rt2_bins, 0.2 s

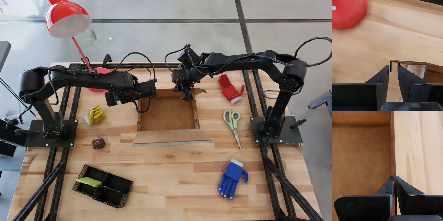R 186 -54 73, -2 55 -83, 100 3 0, 3. L 158 156 80, 46 13 -88, 25 -97 -1, 11. Camera -253 8 834, 40 -2 -92, -2 -100 1

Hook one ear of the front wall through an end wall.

0 128 128 128 128 128 128 255 128 127 138 129 128 126 220
